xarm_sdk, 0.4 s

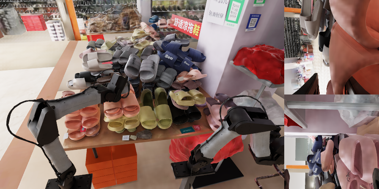R 80 -687 111, 94 -33 0, -1 -4 -100, 98. L 371 94 237, 92 20 -35, -31 -20 -93, 32. Camera -367 6 711, 80 -11 -58, -14 -99 0
right.set_servo_cartesian([79.8, -687.2, 111.1, -89.8, -2.3, -109.2])
right.set_gripper_position(846)
left.set_servo_cartesian([371.5, 93.9, 236.5, -110.5, -7.0, -74.8])
left.set_gripper_position(277)

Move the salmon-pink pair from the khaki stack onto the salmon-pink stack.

right.set_servo_cartesian([79.8, -687.2, 111.1, -89.8, -2.4, -109.2])
right.set_gripper_position(850)
left.set_servo_cartesian([375.0, 94.6, 224.3, -111.3, -5.5, -75.7])
left.set_gripper_position(0)
